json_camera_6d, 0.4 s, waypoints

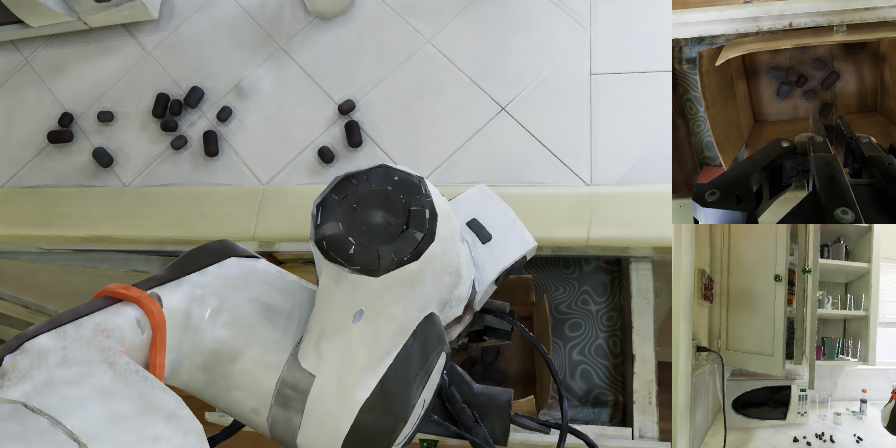R 103 102 759, 24 31 92, -95 -10 28, 13. Camera 711, -26 -30 -92
{"arm": {"position": [0.103, 0.102, 0.759], "rotation": [-0.178, 0.946, -0.272, -0.954, -0.098, 0.285], "gripper": 0.013}}

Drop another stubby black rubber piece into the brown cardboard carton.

{"arm": {"position": [0.114, 0.111, 0.784], "rotation": [-0.170, 0.948, -0.270, -0.951, -0.085, 0.298], "gripper": 0.000}}
